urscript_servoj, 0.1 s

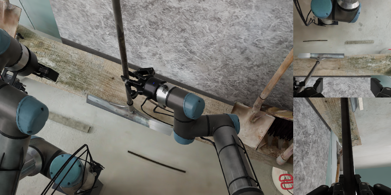R joints 115 -84 119 -180 -44 -25, 383 227 818, 21 89 -40, -97 24 3, 23. L joints 84 -124 80 -58 -88 -6, 212 425 1028, 21 1 -98, 0 100 1, 87. Camera -78 -40 1994, 33 13 -94, 38 -93 0
servoj([2.0090, -1.4700, 2.0790, -3.1413, -0.7688, -0.4299]) # right
rq_move(188) # right
servoj([1.4575, -2.1653, 1.4016, -1.0184, -1.5425, -0.1118]) # left
rq_move(1) # left

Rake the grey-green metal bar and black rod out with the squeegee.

servoj([1.9249, -1.3147, 1.8058, -2.9323, -0.6897, -0.5056]) # right
rq_move(255) # right
